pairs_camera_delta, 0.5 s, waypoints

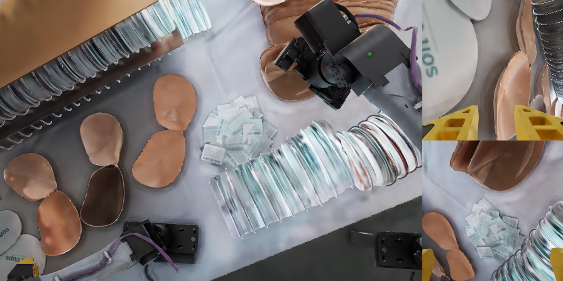R 190 -126 722, -10 -5 99, 81 58 11, 92. L -461 317 918, -5 -72 69, 9 -69 -72, 25. Camera 932, -17 -21 -96

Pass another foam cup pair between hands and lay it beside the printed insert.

R: rotation rx=+0.1 ry=+0.0 rz=+0.0 grip=+1 | L: position x=-2 y=-10 z=-28 rotation rx=+0.1 ry=+0.5 rz=-4.1
